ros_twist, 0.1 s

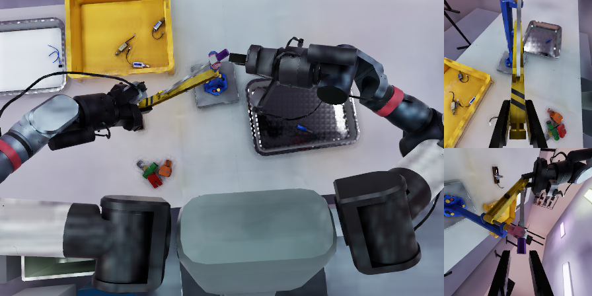R 371 -6 328, 34 86 -38, -14 44 89, 27. L 305 239 216, 25 -66 -71, -93 -36 0, 20. Camera 64 52 1138, 11 -1 -99, -8 -100 0

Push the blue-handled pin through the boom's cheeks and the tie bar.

right_twist: {linear: {x: -0.068, y: -0.118, z: -0.166}, angular: {x: -1.25, y: 0.00, z: 0.46}}
right_gripper: {position: 0.026}
left_twist: {linear: {x: 0.000, y: 0.000, z: 0.000}, angular: {x: 0.00, y: 0.00, z: 0.00}}
left_gripper: {position: 0.000}
